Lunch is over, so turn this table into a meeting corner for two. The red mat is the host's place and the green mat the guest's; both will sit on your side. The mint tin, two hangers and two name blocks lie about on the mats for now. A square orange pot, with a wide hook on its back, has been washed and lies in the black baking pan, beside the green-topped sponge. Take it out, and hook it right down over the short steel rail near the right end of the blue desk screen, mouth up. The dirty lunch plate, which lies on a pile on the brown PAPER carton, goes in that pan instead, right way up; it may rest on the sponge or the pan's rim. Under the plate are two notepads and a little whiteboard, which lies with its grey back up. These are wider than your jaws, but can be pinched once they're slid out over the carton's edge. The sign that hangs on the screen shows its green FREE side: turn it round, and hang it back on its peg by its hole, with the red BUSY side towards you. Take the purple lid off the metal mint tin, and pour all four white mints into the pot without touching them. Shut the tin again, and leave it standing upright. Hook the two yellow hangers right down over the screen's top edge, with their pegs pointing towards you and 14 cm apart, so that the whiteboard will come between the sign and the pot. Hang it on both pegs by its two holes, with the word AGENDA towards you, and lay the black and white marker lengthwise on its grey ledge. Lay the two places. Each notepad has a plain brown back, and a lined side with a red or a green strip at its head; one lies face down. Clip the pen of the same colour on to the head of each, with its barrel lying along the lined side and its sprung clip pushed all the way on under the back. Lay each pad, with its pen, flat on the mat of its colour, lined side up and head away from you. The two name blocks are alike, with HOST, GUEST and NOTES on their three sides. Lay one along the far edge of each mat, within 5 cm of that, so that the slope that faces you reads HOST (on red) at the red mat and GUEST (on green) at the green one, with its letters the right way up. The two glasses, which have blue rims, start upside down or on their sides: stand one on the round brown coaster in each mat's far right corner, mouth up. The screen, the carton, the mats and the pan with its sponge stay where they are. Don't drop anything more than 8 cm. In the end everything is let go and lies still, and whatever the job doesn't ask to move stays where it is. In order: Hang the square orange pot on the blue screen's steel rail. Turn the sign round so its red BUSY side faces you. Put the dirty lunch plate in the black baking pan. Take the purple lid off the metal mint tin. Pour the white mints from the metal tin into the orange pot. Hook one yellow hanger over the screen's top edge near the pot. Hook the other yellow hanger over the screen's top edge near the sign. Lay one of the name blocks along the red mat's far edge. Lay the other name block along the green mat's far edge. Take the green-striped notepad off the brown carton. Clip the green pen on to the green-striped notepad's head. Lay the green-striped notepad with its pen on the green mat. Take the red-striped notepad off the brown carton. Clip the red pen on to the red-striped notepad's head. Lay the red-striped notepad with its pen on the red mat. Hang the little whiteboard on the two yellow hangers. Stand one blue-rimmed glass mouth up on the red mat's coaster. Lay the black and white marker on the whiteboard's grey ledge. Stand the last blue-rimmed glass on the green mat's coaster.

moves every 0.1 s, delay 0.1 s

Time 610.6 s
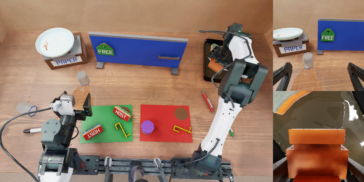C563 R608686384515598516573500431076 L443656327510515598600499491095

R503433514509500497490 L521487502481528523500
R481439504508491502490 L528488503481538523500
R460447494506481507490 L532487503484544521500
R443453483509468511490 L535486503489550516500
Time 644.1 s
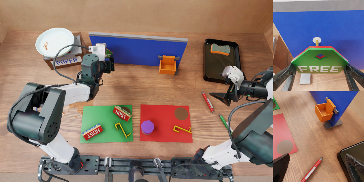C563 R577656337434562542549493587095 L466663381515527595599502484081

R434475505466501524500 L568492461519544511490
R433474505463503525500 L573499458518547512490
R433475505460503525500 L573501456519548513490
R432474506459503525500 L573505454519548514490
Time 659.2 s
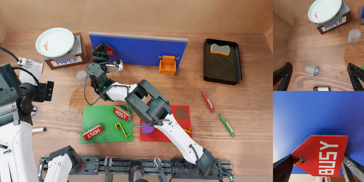C563 R463665388507499600500600501079 L410636328470564571592540503094

hold
hold
hold
hold
hold
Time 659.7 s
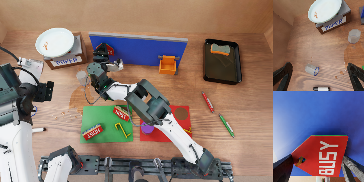C563 R463665389507499600500600501079 L410636328470564571592540503094

hold
hold
hold
R500500500500501500518 L503503515496508504460
R500500500500501500518 L507506531492515509460
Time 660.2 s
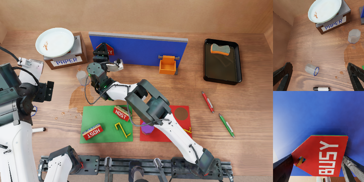C563 R463665389507499600499600501080 L411636329470564571591541502073

R500500499500500500515 L507513551485524514460
L504524561478528518477
R491502490500498499500 L502529565474531521488
R481503481500496499500 L502530565473533523500
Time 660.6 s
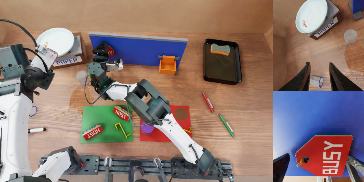C563 R463664389507498600499600502095 L415642348480574564581549467032

R482511479498495497500 L501526564474534524500
R482520475496495495500 L501526563475534524500
R487511472498497497500 L498523552479528520500
R493502470499499499500 L496519540483522516500
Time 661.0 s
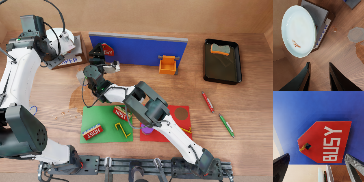C563 R458665384503498600499600502095 L417650370482585550551551431032

R505493457496494497500 L495512521490513511500
R516484446492489494500 L496507510495507507500
R540460454486483493500 L497506501496503503500
R556438469483477494500 L498507501497502502500
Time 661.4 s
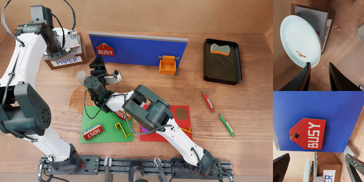C563 R463671370495512599515598488095 L417651375480586547539551423032

R561432473480471494500 L498509500497501501500
R562440474478468492500 L498510500497501500500
R554448468478463490500 L499509500
R546449464478459490500 L499506500
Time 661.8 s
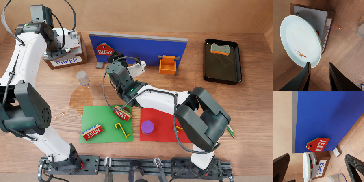C563 R488651363475542587533588467095 L417652375480587545538550422032

R547459460477456488500 L499503499
R547462459477455488500
R544469460477453489500
R543477461478453490500
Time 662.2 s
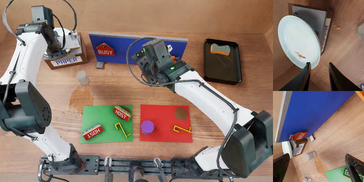C563 R511645351463578551562562451095 L417653375480587545537549421032

R532482468484458494500 L497501499500498500500
R523489478489463497500 L493501498500497500500
R508493487496474500500 L494501498
R499492494502483502500 L495501498
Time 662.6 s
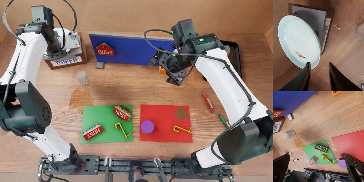C563 R524643342458589518580546461095 L416653375480587545538549422032

R494492496504490503500 L496501498
R496493495502494502500 L497501499
R497495496501496502500 L497501499
R498495496501498502500 L498501499
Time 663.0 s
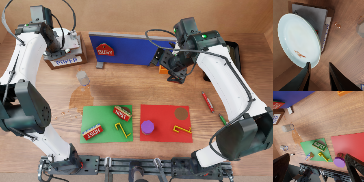C563 R523642342455588517582548469095 L416653375479587545538549422032

R498496497
R499496497
R500496498
R500497498
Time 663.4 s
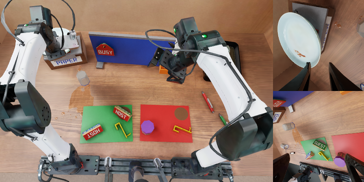C563 R522641342454587517582549470095 L415653375479587545539549422032

R500497498
R501497498 L493517500498499498500
R501497498 L486534501497498497500
R501498499 L484540504497498497500
L488539507497500498500
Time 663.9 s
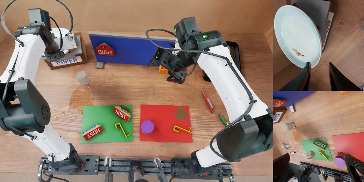C563 R522640341454587518582550470095 L410660375478588543543548423032

L495528510499502498500
L498521510499503499500
L501518509499504498500
L502517509500504499500
